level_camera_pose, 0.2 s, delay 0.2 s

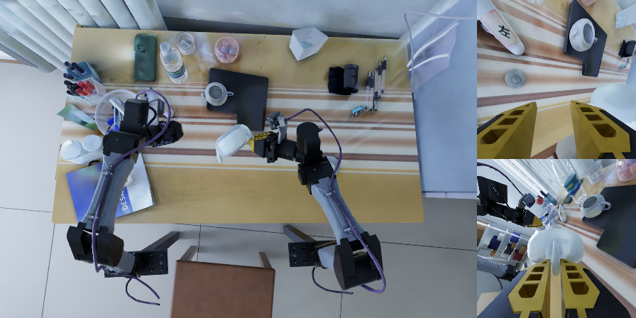R 52 997 147, -89 36 29, 46 72 52, 9. L -192 1034 179, 44 86 25, 87 -48 12, 41. Camera 1173, 1 100 9, 100 -1 0
R513749287411536529546572552009 L452758295544586525587452512041

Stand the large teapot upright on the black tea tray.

R517751292415549520549587496000 L443766301520580557597494475040
